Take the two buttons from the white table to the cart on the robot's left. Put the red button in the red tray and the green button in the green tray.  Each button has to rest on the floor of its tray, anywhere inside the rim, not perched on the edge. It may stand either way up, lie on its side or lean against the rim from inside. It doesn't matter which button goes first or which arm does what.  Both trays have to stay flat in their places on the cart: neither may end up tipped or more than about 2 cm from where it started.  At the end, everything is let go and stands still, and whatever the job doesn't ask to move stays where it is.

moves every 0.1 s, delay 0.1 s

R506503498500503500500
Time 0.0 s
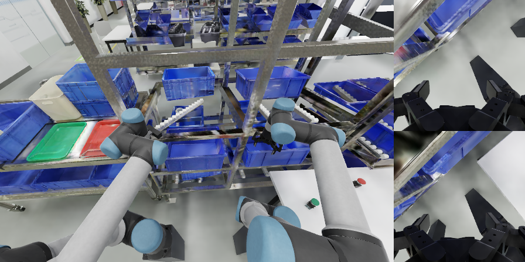C548 R584670365500600495580497440085 L432669353498600498580500439085

R511505497500506500500
R527513492500514500500
R538518489500520500500
R555527484501528499500
R563530482501532499500
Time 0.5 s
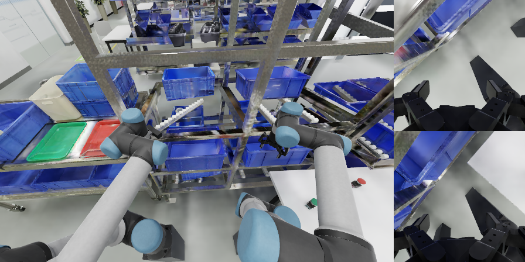C548 R595675362499600495567497426085 L432669353498600498580500439085

R569534478501536499500
R568534476500537500500
R564534469500538499500
R562534463501537499500
R556534455501537499500
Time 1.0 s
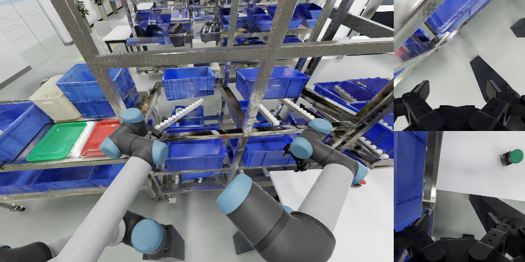C548 R625689351499600497517497402085 L432669353498600498580500439085

R553534451501537500500
R548533446500536500500
R546532443501534500500
R543536444501532499500
R542539447501533499500
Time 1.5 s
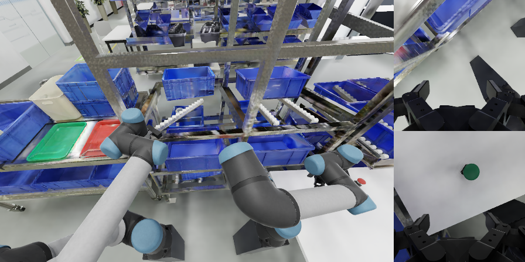C548 R648704327499600499462499407085 L432669353498600498580500439085

R534543462500534500500
R526543474501534500500
R514535489501525500500
R507526495501515500500
R501512500500506501500
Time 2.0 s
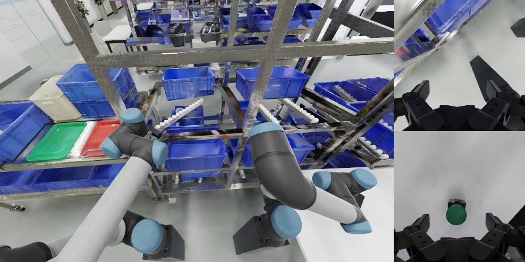C548 R661721313501600500423501436085 L432669353498600498580500439085

R499507501
R498502500
R498502500
R498501500
R498501500
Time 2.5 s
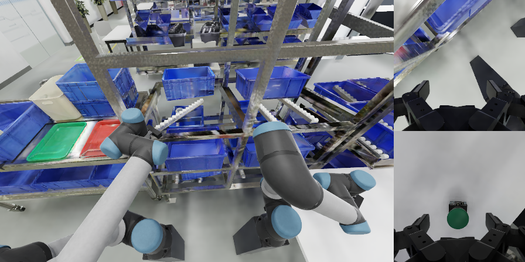C548 R661723313500600500422500437085 L432669353498600498580500439085

R498501500
R498501500
R498501500
R498501500
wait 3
R498506502500501500500
R497511503500503500500
R496517505500504500500
R496519506500505500500
R497518506500505500460
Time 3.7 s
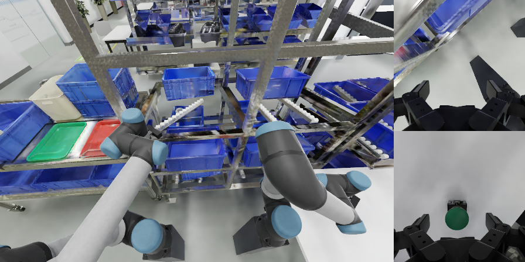C548 R660728315500600500419500441085 L432669353498600498580500439085

R497515505500505501460
R499508502500502501460
R499504501500501500460
R500501500500500500460
R500501501500500500460
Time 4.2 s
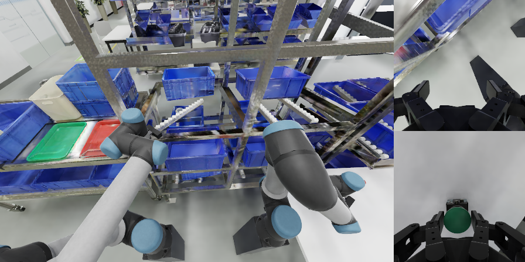C548 R659731316500600500417500444040 L432669353498600498580500439085

R500501500500500500463
R500500500500500500463
R500500500500500500463
R500493501500499501490 L501500500
R500487500501498501490 L502500500501501499500
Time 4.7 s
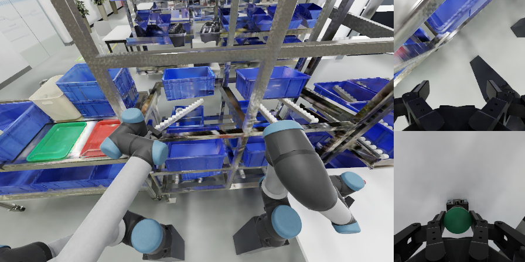C548 R659731316499600500417500444037 L432669353498600498580500439085

R498468502502495504490 L504499499502503497500
R495455503503493506490 L506498498502504495500
R485442517504490508490 L509496497503505494500
R474440528505488509466 L511496497504506493500
R462448544505488509467 L514495496506508491500
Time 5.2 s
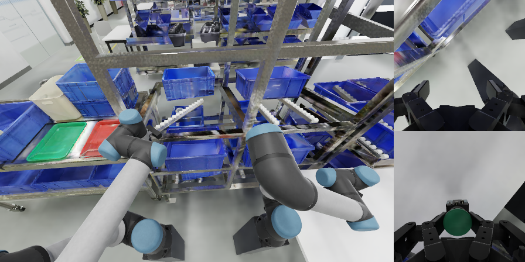C548 R655714319490599504423495436034 L435668353504600501576497435085

R456458551504488509467 L515495496506510489500
R450469555504489508490 L518493495507511487500
R448471555504489509490 L519493494508512486500
R441473547505489509490 L523492493509512486500
R436473540505488510490 L524491493509513486500
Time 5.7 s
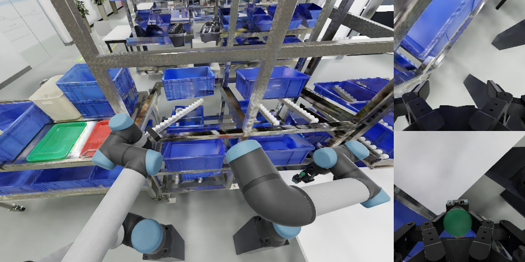C548 R634697342475596508437490423033 L443665350524597509564491423085

R429473526505488509490 L526491493508513485500
R427473517504489509490 L525492493508513485500
R424474506504489509490 L525493494508513485500
R423474501505489509490 L524494494509513485500
R423475497505489509490 L524495495509513485500
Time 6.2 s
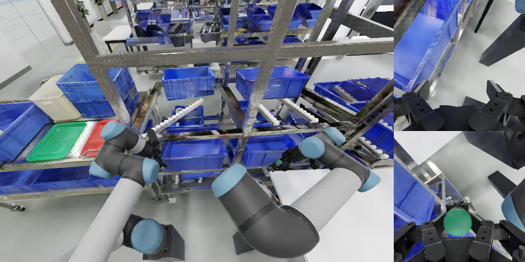C548 R598685352457590508456487411033 L456661347550586513542489410085

R423476497505489509490 L523496494509513485500
R422479495504489509490 L522496495509513486500
R421480494504489509490 L522497495508513485500
R421481492504490509490 L521499496508513485500
R421482492505490509490 L521500496508513485500
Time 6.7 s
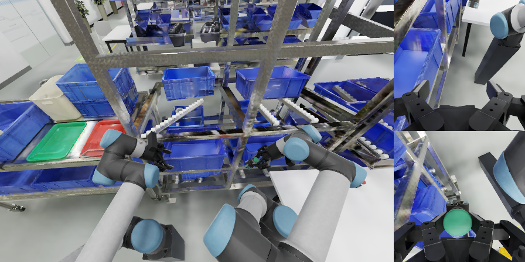C548 R566676351445583507471489405033 L465659345569571511522493403085

R421483491505489509490 L522501497508512487500
R421484490504489509490 L524502497507510489500
R421485490504489509490 L527506498503506494500
R420485490504490509490 L530510498501502498500
R420486490504489509490 L528512499
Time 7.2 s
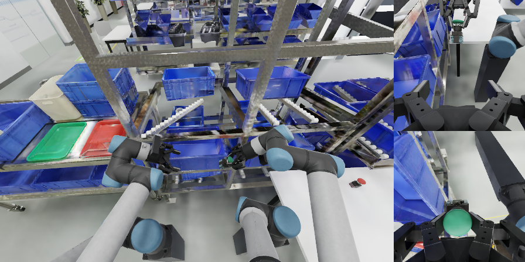C548 R526668347432574502491494401033 L477661343582557505507500400085

R421485489504489509490 L524513500
R430488491503490508490 L518512501
R439489492502492507490 L516511501
R459494495501495505490 L511509501
R472495496501496503490 L510507501
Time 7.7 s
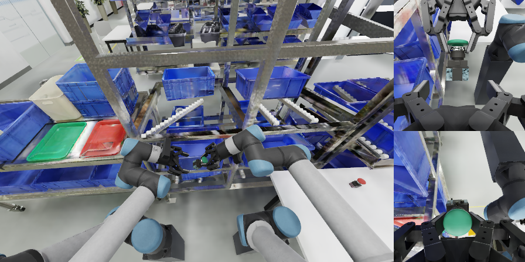C548 R498663344425566496505499400033 L485665343582558506507500400085

R488498499 L508507501500500500487
R494499500 L508507500500500500487
L506506500500500500488
L505504500
L502502501
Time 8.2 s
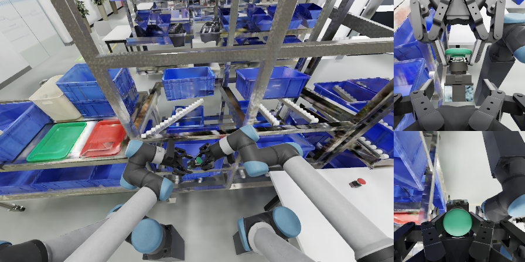C548 R494662343424565494507500400033 L489668343582557506507500400072

L501502500
hold
hold
hold
hold
L500501500500500500472
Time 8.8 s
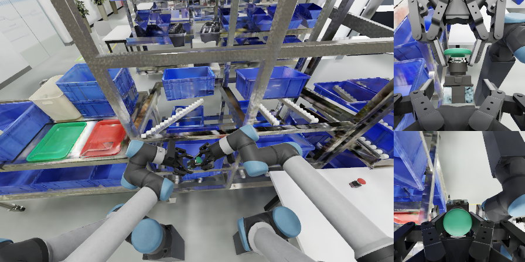C548 R493662344424565494507500400033 L489668343582557506507500400072

L499501500500500500472
L499501500500500500470
L500500500499500500487
L500500500499500500494
hold
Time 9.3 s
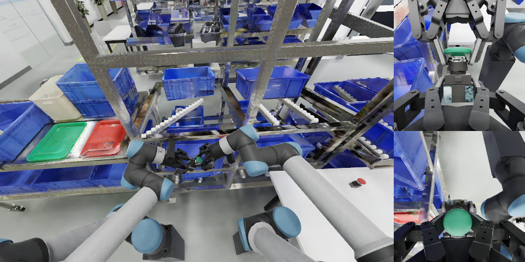C548 R493662344424565494507500400033 L489668343582557506507500400041

L500500500500500500460
L501500500500500500461
L501500500500500500461
L500500500500500500461
hold
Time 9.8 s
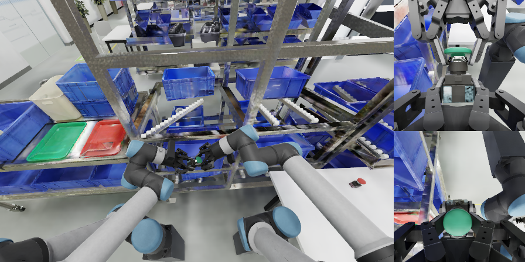C548 R493662344424565494507500400033 L489668343582558506507500400039

hold
R501499500500500500540
R501499500500500500540
R501499500500500501540
R501499500500500501540
R506495500500500500532 L495497500
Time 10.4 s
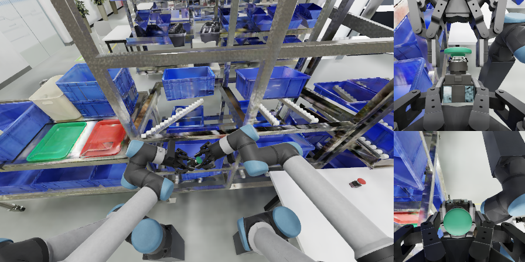C548 R494662344423564494507500400065 L489668343582558506507500400039

R511492501500500499520 L490493499
R527486503501499498509 L475484498
R539483504502498497500 L464478497
R559488506505494491500 L444476497499489500490
R570496507507490485500 L433479497498478501490
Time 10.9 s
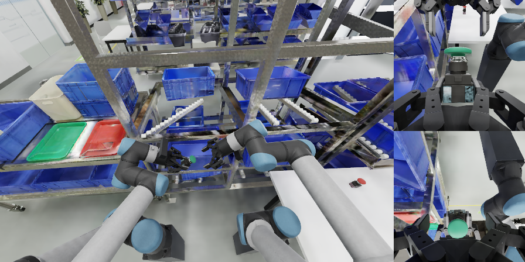C548 R504657344426566493509500400085 L479664343581558506508499400039

R579506509508488483500 L423485498497472502490
R579510509507489484500 L422488498497474502490
R579515509507490485500 L421492498497475502490
R578516508507489484500 L422494497497475502490
R578517508507488483500 L422496498496473503490
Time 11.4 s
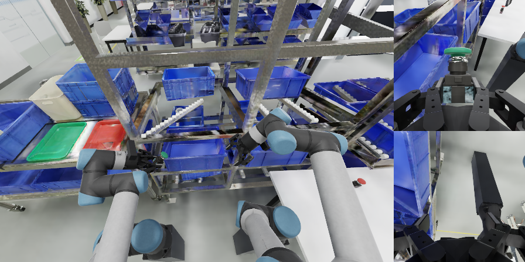C548 R542661348448585490528506404085 L442658342570562536550494413039

R578517508507488483500 L421496498496472503490
R578518508507488483500 L420497499495470503490
R578518508508488483500 L420497500496470502490
R578518507507487482500 L420498504495470502490
R578518507507487482500 L420497506496470502490
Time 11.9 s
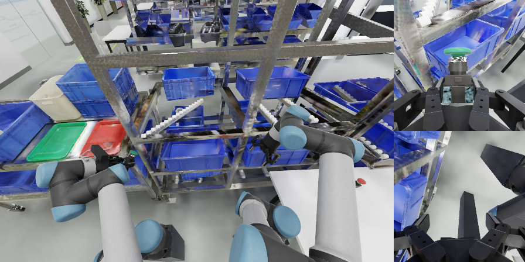C548 R574668351472596492546506412085 L410658343548567556580492441039

R578519504507487482500 L420498510495470503490
R578519503508488482500 L420498512496470503490
R578520499509487486500 L421498516495470503490
R577520498509487489500 L421498517496470503490
R576521495509486493500 L422498520496470503490
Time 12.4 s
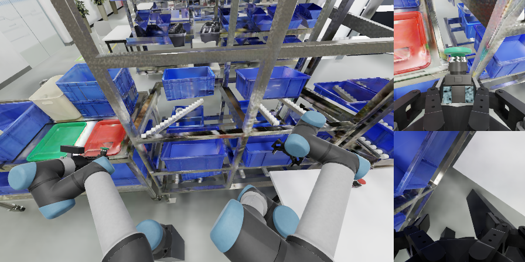C548 R609676352499600502564502423085 L374658349516573566599492485039

R576521494510486494500 L422498521496470503490
R575521491510486496500 L423498523496470502490
R575522489510486496500 L424498523496471502490
R574522488510486496500 L433498521496475502490
R574523488511486496500 L443498518497478502490
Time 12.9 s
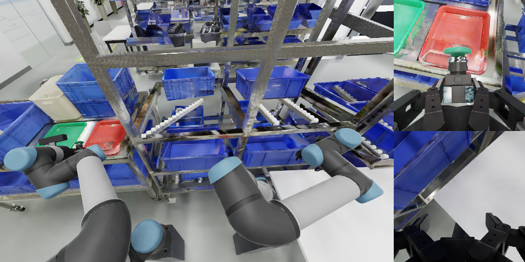C548 R644685349506598518580506440085 L340658359483578561595497531039

R574523489511486496500 L462498512498485502490
R574523489510486496500 L474498508499490501490
R574523489510486495500 L489497504499496501490
R574522488510486495500 L495497503
R574522488511486496500 L500498501
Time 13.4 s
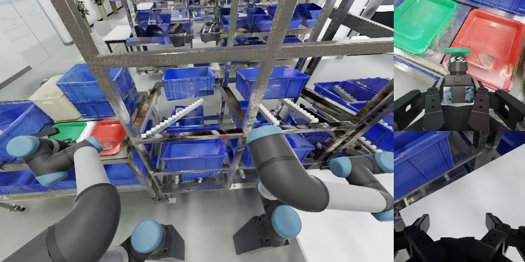C548 R681695343507592538592508462085 L326658363470579553587500548039

R575521488510486496500 L500498501
R575521489510486496500 L500498501
R574521489510487495500 L500498501
R574522490509488496500 L500498501
R574523490509489496500 L499498500
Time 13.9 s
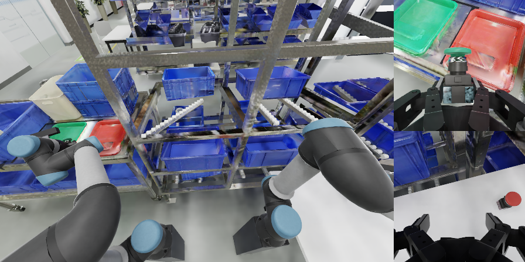C548 R711704338504585552598506482085 L326658363470579553587500549039

R573526495509488496500
R571529498510486496500
R557531508508489497500
R544532513505492498500
R523525515502497499500
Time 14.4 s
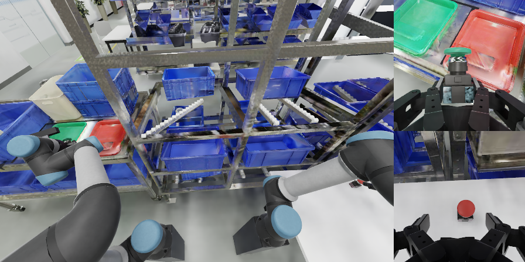C548 R742716337499577563600501501085 L326658364470579553587500549039

R514518512
R503509507
R501505503
R499502500
hold
